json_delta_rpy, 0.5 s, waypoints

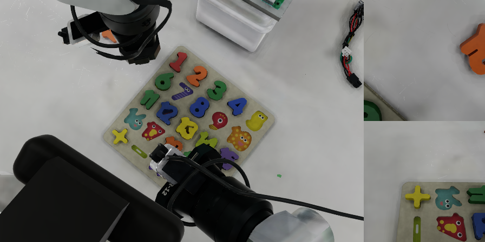R 189 10 85, 10 81 -58, 99 -12 1, 0. L 346 165 74, -2 -5 -100, 72 70 -5, 57. Camera 148 -45 826, 15 10 -98, 54 -84 0

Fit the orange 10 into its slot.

{"right": {"position": {"x": 0.1, "y": -0.1, "z": -0.2}, "rotation": {"roll": 0.0, "pitch": 0.0, "yaw": -0.1}}, "left": {"position": {"x": 5.3, "y": 70.6, "z": -1.3}, "rotation": {"roll": 2.2, "pitch": -1.6, "yaw": -10.7}, "grip": 0.67}}
